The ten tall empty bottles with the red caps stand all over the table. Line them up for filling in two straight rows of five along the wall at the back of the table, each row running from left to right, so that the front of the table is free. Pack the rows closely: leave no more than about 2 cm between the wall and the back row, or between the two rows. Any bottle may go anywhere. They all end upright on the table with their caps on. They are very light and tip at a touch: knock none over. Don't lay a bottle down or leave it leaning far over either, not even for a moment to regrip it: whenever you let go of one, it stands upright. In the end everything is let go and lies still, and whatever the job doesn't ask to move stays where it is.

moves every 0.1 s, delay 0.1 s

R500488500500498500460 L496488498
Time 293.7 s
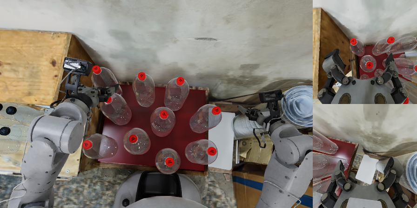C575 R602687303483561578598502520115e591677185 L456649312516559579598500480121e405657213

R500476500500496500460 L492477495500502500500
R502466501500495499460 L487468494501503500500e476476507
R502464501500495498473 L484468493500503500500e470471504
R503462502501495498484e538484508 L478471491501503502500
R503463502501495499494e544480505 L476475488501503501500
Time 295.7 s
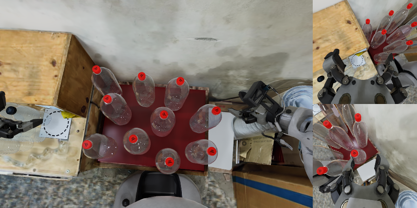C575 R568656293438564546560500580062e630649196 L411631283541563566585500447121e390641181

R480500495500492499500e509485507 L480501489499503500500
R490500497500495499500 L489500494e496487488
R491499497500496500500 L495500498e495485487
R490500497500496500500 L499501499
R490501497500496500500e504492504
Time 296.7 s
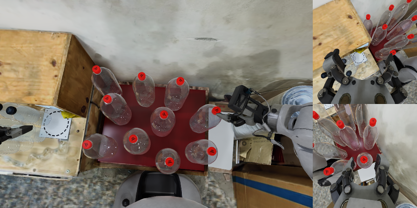C575 R557656289433564536547500588062e632644201 L406632280542564564584500445121e387632173

R495501499e503495502 Le498491495
R497500499e503494501 Le498491495
hold
hold
hold
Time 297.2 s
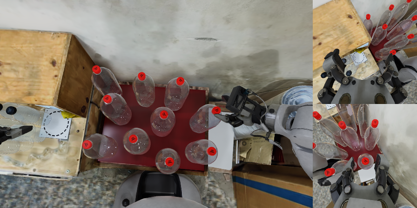C575 R556656289432564535546500589062e633643201 L406632280542564564584500445121e387630172

hold
R500512500
R500523501
R500529500
R499527499
R499522499
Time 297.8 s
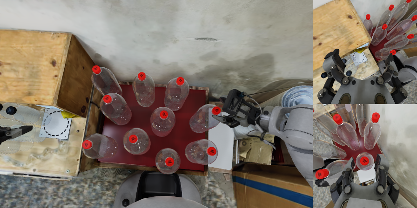C575 R556666290432564536546499589062e632645199 L406632280542564564584500445121e387630172

R499512499499499500460
R500504499499499500460
R500501500500500500468
R500501500500500500486
R500501500500500500487
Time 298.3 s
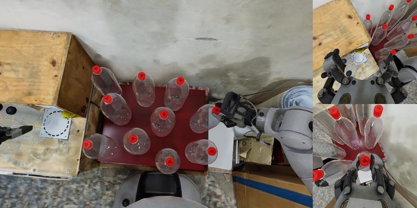C575 R556668289432565535545500589030e631646198 L406632280542564564584500445121e387630172

R500500500500500500487
hold
R500486500
R500473500
R501478502
R502491503
hold
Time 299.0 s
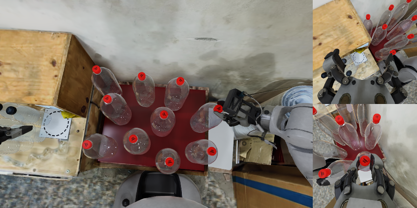C575 R556661289432565535545500589030e632645200 L406632280542564564584500445121e387630172

hold
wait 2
R500500509500502500490
R499500518500503500490
R499499526500505501490
R500499531500506501490
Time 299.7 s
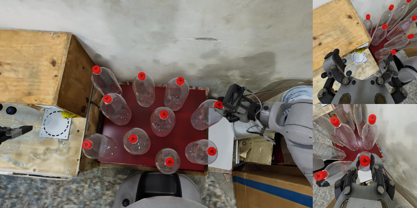C575 R556662296434565538550500587030e630646205 L406632280542564564584500445121e387630172

R500499533501506500490
R500498533501506500490
R501498532500507501490
R502499532500508501490
R501499532500508501490
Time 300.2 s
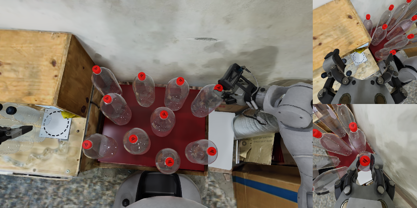C575 R558662312440565546560500580030e624650215 L406632280542564564584500445121e387630172

R500499532500508501490
R500501531500508500490e490498518
R500503527501507500490e492498515
R500503519501504500490
R499505514500503500490
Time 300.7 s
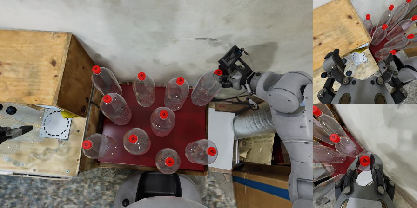C575 R559663326446565554570500571030e619650223 L406632280542564564584500445121e387630172

R499507513500504500490
R498507511500503501490
R498506508500502501490
R499504507
R498503505
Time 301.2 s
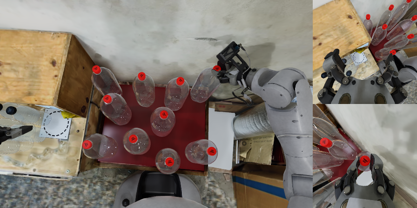C575 R560666331448565556574500568030e616651225 L406632280542564564584500445121e387630172

R498504503501501500490
R499505503
R498507502
R498506502
R498504501
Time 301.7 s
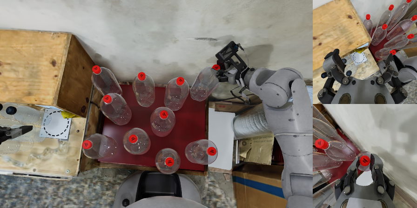C575 R560668332449564557574500567030e616651225 L406632280542564564584500445121e387630172

R499502500
hold
hold
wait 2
R499501500500501500532
R499501500500501500532
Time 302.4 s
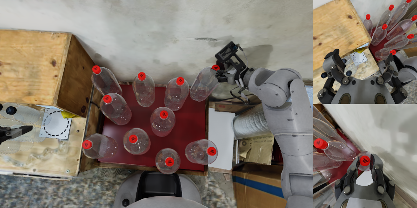C575 R560668332449564557575500567038e615652225 L406632280542564564584500445121e387630172

R499500500500500500524
R499500500500500500506
hold
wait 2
R499487499
R499475498
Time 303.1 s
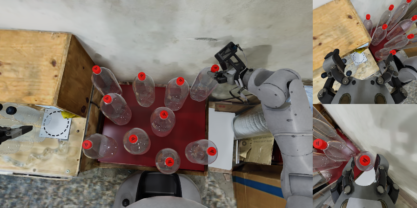C575 R559668332450565557575500566061e616651225 L406632280542564564584500445121e387630172

R498470490501496500500
R499472482501494500500
R500481474500492500500
R499487470500491500500
R499495468500492499500
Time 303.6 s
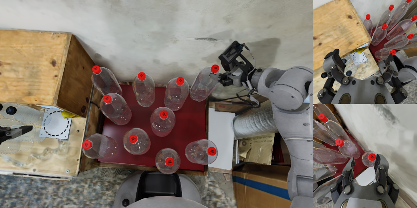C575 R557656322442564551566501575061e620648223 L406632280542564564584500445121e387630172

R499499468500492499500
R498501467500491499500e520489479
R499501466500492499500e520487478
R500502466500493499500
R498502466500493499500
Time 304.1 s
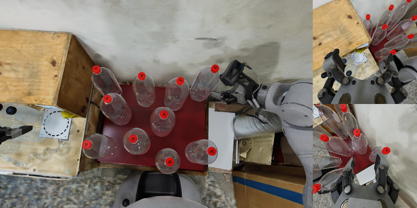C575 R554656303435564541553500585061e628644212 L406632280542564564584500445121e387630172

R498501466500493499500
R498501466500493500500
R498501467499493500500
R498502467499493499500
R498501467500493499500
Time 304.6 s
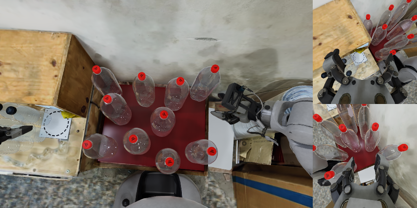C575 R552656286430564532541500591061e634639201 L406632280542564564584500445121e387630172

R498501466500493499500
R498501466500492499500
R497502465499492499500
R498502466499492499500
R498502466499492499500
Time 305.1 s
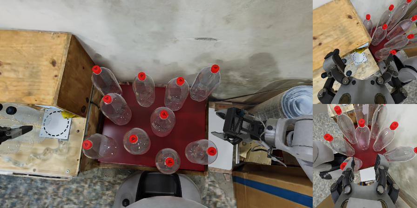C575 R550655271426564523529500596061e639631192 L406632280542564564584500445121e387630172

R499503479499496499500
R499504481499496499500e500498489
R498502479500495499500
R497502479500495500500
R498501487499497501500
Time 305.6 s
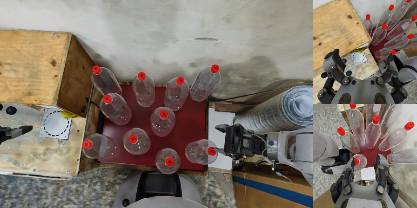C575 R549656260426565516520499598061e640628186 L406632280542564564584500445121e387630172

R498502490499498501500
R499503490500497500500
R498502491500497500500
R499502493500498500500
R499502493500497500500
